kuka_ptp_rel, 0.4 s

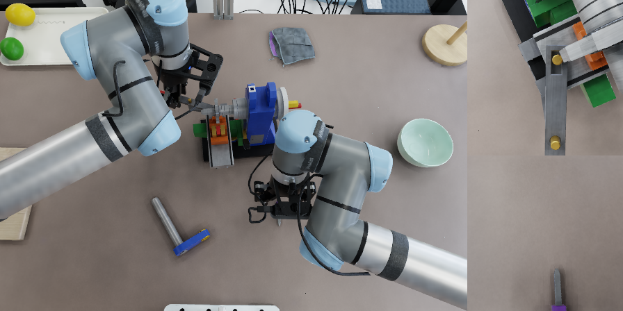R joints 28 -58 90 -89 121 248, 355 -143 16, -23 0 -97, 2 100 0, 68. L joints -43 -144 -74 -89 -114 51, 599 108 127, 4 7 -100, -94 33 -2, 36. Camera 211 -16 774, 34 -2 -94, 0 -100 1

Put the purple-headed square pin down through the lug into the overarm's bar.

R: PTP_REL {A1 -0.04, A2 -0.06, A3 0.00, A4 0.08, A5 -0.02, A6 0.05}
R: GRIP(27.6)
L: GRIP(35.8)
